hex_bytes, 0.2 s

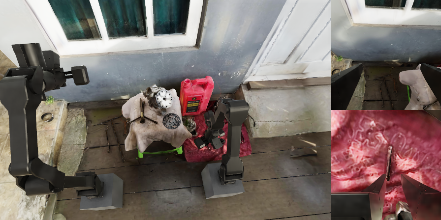R 239 1023 387, 0 100 -3, -87 -2 -49, 22. L -367 470 443, -7 63 77, 99 -1 10, 86. Camera 762, -2 85 52, 100 2 0

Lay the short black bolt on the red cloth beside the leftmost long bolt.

80980080180E804828BF3800800800800800800000
